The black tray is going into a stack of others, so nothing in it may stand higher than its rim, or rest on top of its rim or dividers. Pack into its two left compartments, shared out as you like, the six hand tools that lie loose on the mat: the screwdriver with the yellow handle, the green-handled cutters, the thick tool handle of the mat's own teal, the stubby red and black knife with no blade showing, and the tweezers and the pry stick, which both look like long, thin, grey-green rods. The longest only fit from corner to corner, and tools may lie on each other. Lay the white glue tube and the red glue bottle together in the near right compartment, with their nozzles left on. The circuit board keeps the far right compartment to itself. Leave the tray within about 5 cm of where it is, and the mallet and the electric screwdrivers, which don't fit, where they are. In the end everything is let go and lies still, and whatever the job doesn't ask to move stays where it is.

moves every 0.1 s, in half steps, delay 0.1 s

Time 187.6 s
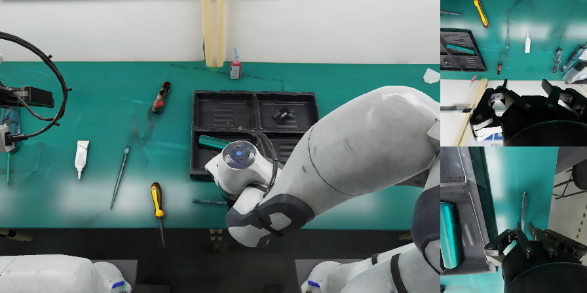C562 R510710309500600500493500400026e562552271 L400618336498589547400500497088e415573187

R484514503
R488512503
R494506504
hold
R502498502
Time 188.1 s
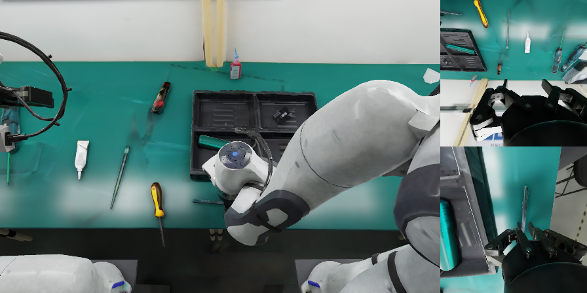C562 R508712309500600499492499400026e561553274 L400618336498589547400500497088e415573187

R504498500
R506496498
R504496498
R504496498
R504496498
R504496498
R504496498
R504496498
R504500498
R504502498
R504502498502500500474
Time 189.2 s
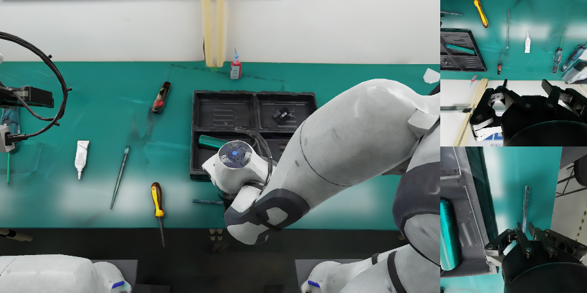C562 R508712310500600500491500400026e561553274 L400618336498589547400500497088e415573187

R504502498502500500474
R504502498500500500475
R504502496500500500490
R504502498500500500490
R504502498500500500490
R504502498
R504502498
R504502498
R504502498
R504502498
R504502498
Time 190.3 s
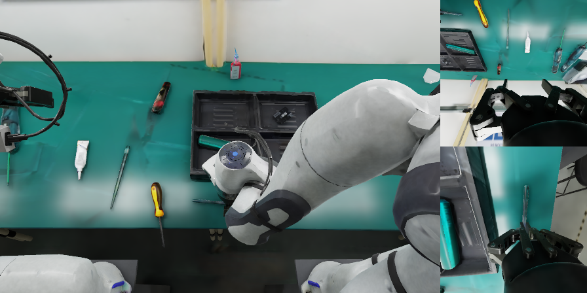C562 R508712310499600500492500400010e562552272 L400618336498589547400500497088e415573187

R504502498
R504502498
R504502498
R504482498
R504462498
R504408498500502498490
R504356498500502498490
R503342542504508498490
R499346586506512498490
R495392634506518500490
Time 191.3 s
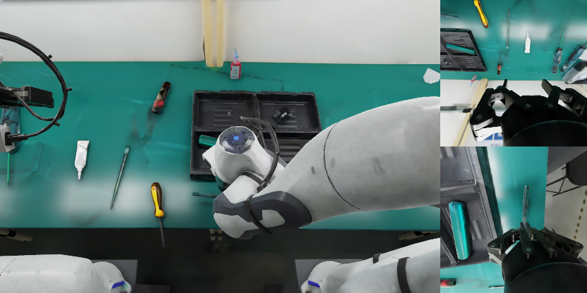C562 R509695314501600500485501401010e566549262 L400618336498589547400500497088e415573187

R487440663500520502490
R481478685494522502490
R475502695492524501490
R466516700490524503490
R460522701490524503490
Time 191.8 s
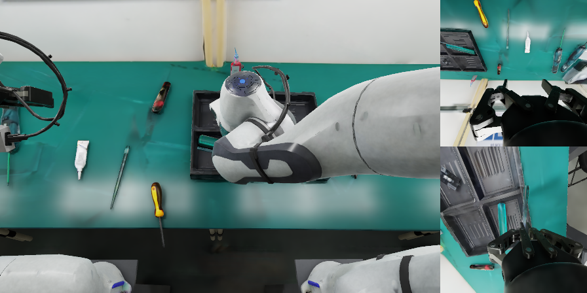C562 R511685345501600505471505404010e568550267 L400618336498589547400500497088e415573187

R460520701490524501490
R460516703490526501490
R462520704492526501490
R462526704494524502490
R464534672494518500490
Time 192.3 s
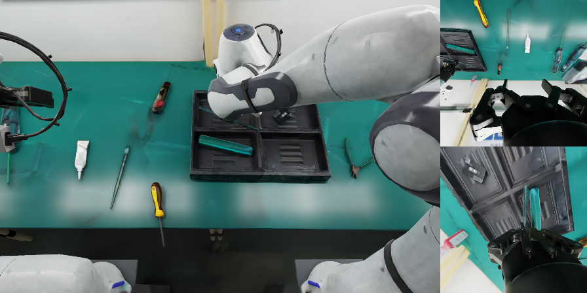C562 R510687381500600503456502410010e565561292 L400618336498589547400500497088e415573187

R465538642494514500490
R465546590494508500490
R466550549
R470554522
R473552510
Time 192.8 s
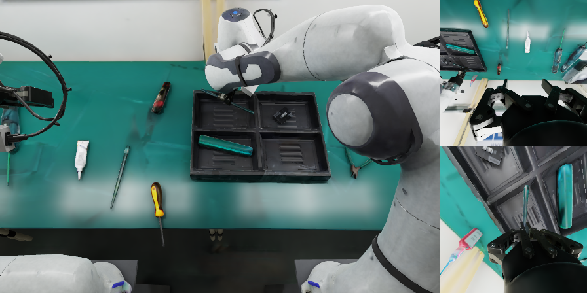C562 R509696397500600500451500413010e562573307 L400618336498589547400500497088e415573187

R475552510
R477554512
R477552512
R477550512
R479540506
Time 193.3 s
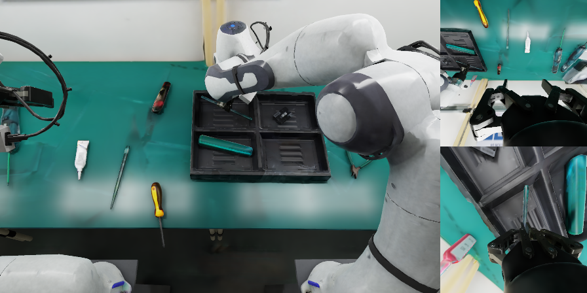C562 R508705397500600500451500413010e561578310 L400618336498589547400500497088e415573187

R482532501
R482518503
R484508503
R484504503
R486504503
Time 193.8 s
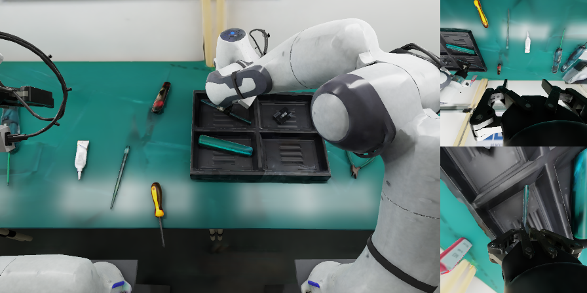C562 R508709396500600500451500413010e560580312 L400618336498589547400500497088e415573187

R486504503
R486504503
R486504503
R488502505
R491502507
R495502508
R500502506
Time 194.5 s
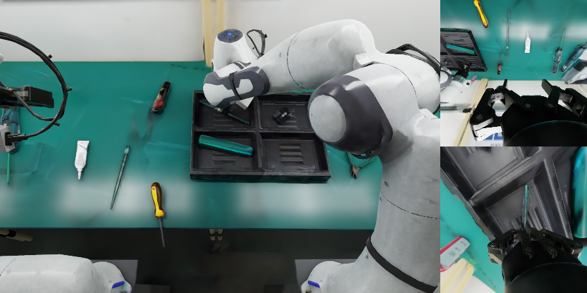C562 R506709397500600500451500413010e559580312 L400618336498589547400500497088e415573187

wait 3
R500496496
R500496496
R500496496
R500498496
R500498496
R500496498
hold
R500496498500500500514 L507512515498502500466
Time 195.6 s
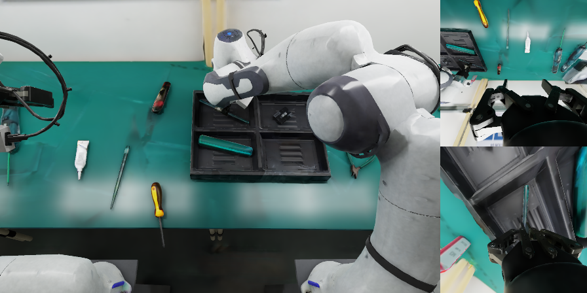C562 R506710397500600500451500413010e559581312 L400618336498589547400500497088e415573187

R500498498500500500509 L516526527496502500466
R500498498500500500509 L535560565490506501466
L556590599482508501482
R500478498 L572618626476510500500
R500458498 L583632643472510500500
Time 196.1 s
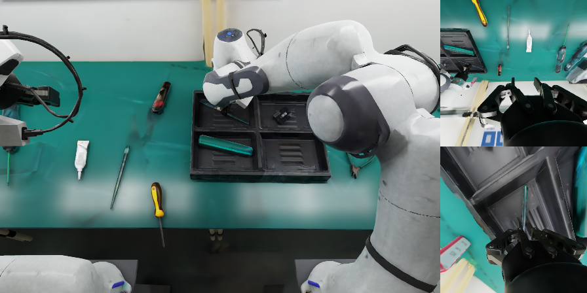C562 R506709397500600500451500413019e560580311 L404627345499590543400498501053e414564200

R502408496500504500525 L584634653470510500500
R507366492500510500525 L582630659470510500500
R555372470500528502524 L580628661472508500500
R599396446500546504511 L578626661472508500500
R645446419498558506500 L578626659474508500500
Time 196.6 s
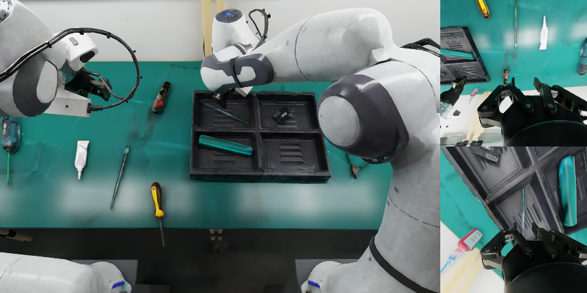C562 R510691398502600501443502418044e562572305 L419651369500596527401498510053e414549240

R674482399498564504500 L578626659474508500500
R681502394500566504500 L580626657476508500500
R677506392502566504500 L580626657476508500500
R671502393504566506500 L576630650474510502500
R667496395504568506500 L573634646472510502500
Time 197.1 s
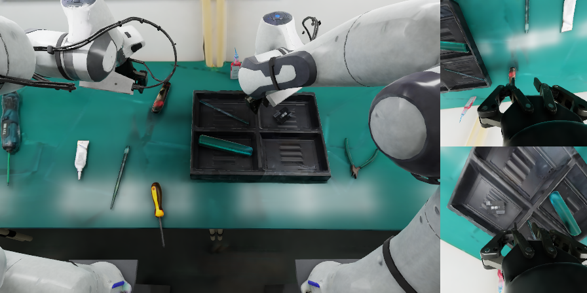C562 R542691384503600498416502446044e572559292 L433674395500599513401498516053e421555281

R667494397506568506500 L561636621474508500500
R664492399506568504500 L546638598478508500500
R664492401506568504500 L531612567484506499500
R662494402506568504500 L519580544490504497500
R660494404506568506500 L510538525494504498500
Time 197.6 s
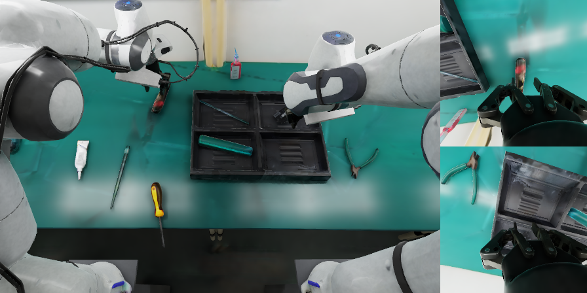C562 R575691369503600497401503484044e580552279 L441699411499600501402499520053e426572306

R658494406508568507500 L507506513
R658494408508568505500 L506490504
R656494410508568505500 L504488500
R641496419508562503500 L504490496
R626500426508556503500 L502494496
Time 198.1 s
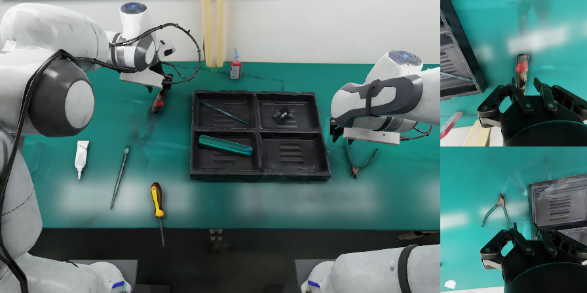C562 R607692353502600496403502525044e586549270 L442700413499600501402499521053e426576310

R591500445508538503500 L500496496
R561500459508522503500
R528498476508512503500
R507496487508506501500
R499494490508502501500
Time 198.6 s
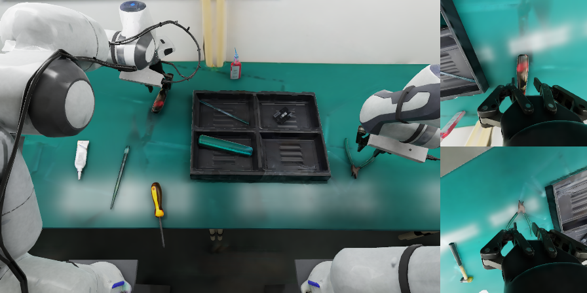C562 R620693347501600497408502539044e588549268 L442700413500600500402500522053e426576310

R499494492508502503500
R499494492508502503500
R499492492508502503500
R497492492506502502500
R499492492
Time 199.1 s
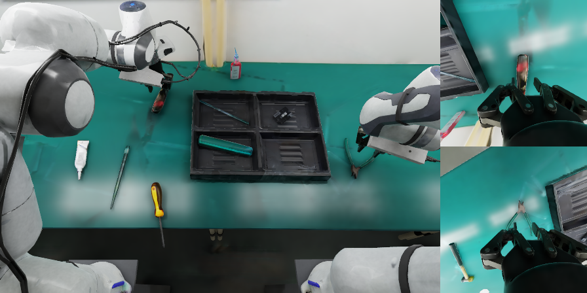C562 R620693346501600499409501540044e588549267 L442700413500600500402500522053e426576310

R498494494
hold
hold
R502502502
R502504504
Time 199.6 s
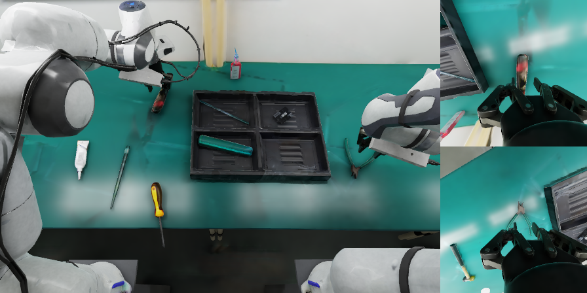C562 R619692345500600500409500540044e588548264 L442700413500600500402500521053e426576310

R502504504
R502504504
R502504504
R502504504
R502504504
R502504504
R502504504
R502504504
R502504504
R502504504 L500516500500498500500
R502504504 L498532500500496500500
R502502504 L498548500
R502502504 L500560506
L501560512
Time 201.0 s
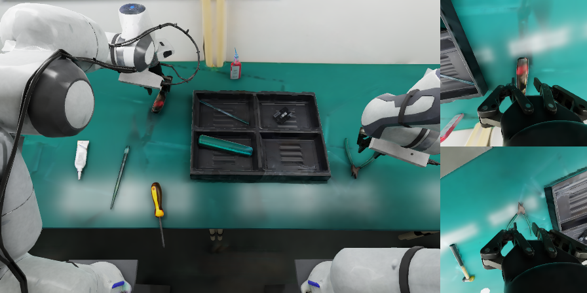C562 R619692346500600500408500540044e588548265 L441703410500600498402500521053e427577310

L503558514
L503548516
L503538518
L505526518
L504518520
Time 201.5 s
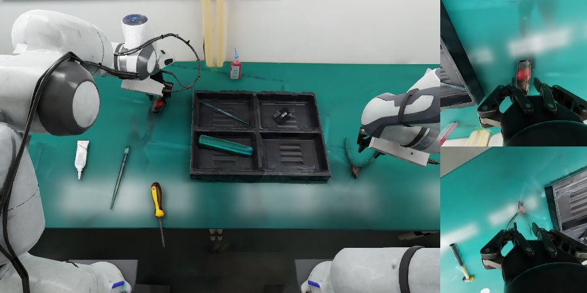C562 R620692346500600500408500540044e588548266 L441709410500600498402500521053e427579312

L504516520
L504514520
L504514520
L505514518
L503512514
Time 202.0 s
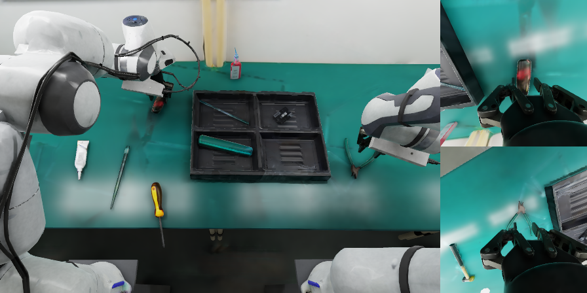C562 R620692346500600500408500540044e588548266 L441710411500600499402500521053e427580313

L503508512
L501504508
hold
hold
L500496496
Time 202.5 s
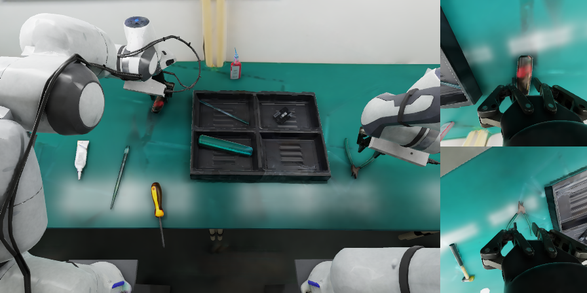C562 R619692346500600500408500540044e588548266 L441712413500600500402500520053e427582314

L500496494
L500496494
L500496494
L498496494
L498496494
L498496494
L498496494500500500460
L498496494500500500460
L498496494500500500460
